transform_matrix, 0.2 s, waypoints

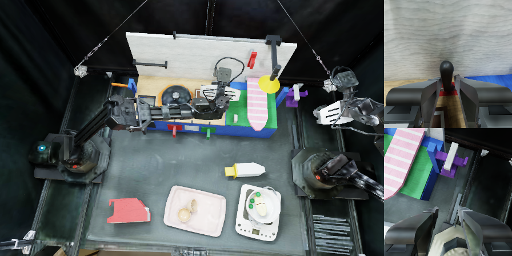R 150 -382 275, 48 18 -86, 32 -95 -1, 25. L 327 -64 137, 88 -7 -48, -8 -100 1, 15. Camera -230 26 990, 38 1 -93, 6 -100 1
right matrix: 0.813 0.322 0.485 0.150 0.270 -0.947 0.176 -0.382 0.515 -0.012 -0.857 0.275; gripper: 0.025
left matrix: 0.476 -0.081 0.875 0.327 -0.033 -0.997 -0.074 -0.064 0.879 0.007 -0.478 0.137; gripper: 0.015

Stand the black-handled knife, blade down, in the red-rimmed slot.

right matrix: 0.814 0.321 0.484 0.150 0.269 -0.947 0.175 -0.382 0.515 -0.012 -0.857 0.275; gripper: 0.026
left matrix: 0.470 -0.079 0.879 0.327 -0.018 -0.997 -0.080 -0.064 0.882 0.022 -0.470 0.150; gripper: 0.000
